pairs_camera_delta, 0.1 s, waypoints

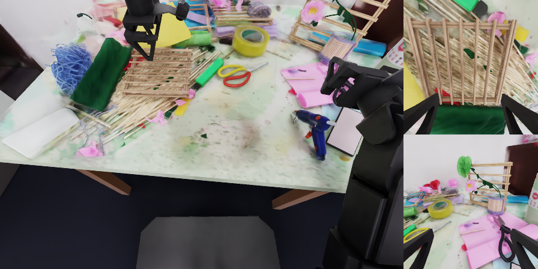R 315 -135 360, 14 -80 58, 98 18 1, 99. L -133 -234 476, 1 48 88, -2 88 -48, 80. Base. Camera 433, 0 -50 -87

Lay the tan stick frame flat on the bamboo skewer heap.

R: position x=+0 y=+0 z=+0 rotation rx=-0.4 ry=+0.0 rz=-0.2 | L: position x=-1 y=+4 z=+2 grip=+1 | base forward=+0 left=+0 turn_left=+0.1
